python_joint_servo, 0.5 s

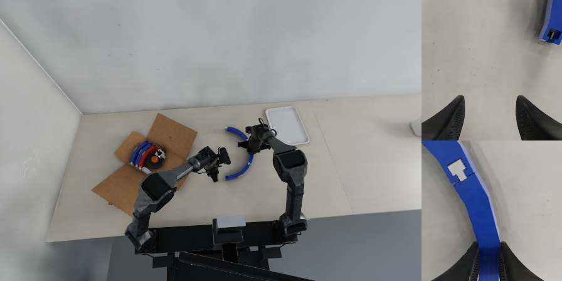R joints 10 121 -79 2 51 18, 394 -226 34, 2 0 -100, -14 -99 0, 18. L joints -49 116 -80 7 49 25, 298 -3 76, 17 -7 -98, -96 -24 -15, 47. Camera -99 27 1070, 49 -3 -87, -7 -100 0
right.servo_j([0.181, 2.113, -1.384, 0.034, 0.886, 0.309])
right.gripper.move(0.018)
left.servo_j([-0.855, 2.026, -1.400, 0.120, 0.856, 0.431])
left.gripper.move(0.047)

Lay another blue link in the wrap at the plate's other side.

right.servo_j([0.312, 2.152, -1.460, 0.037, 0.931, 0.408])
right.gripper.move(0.000)
left.servo_j([-0.896, 2.059, -1.432, -0.051, 0.778, 0.318])
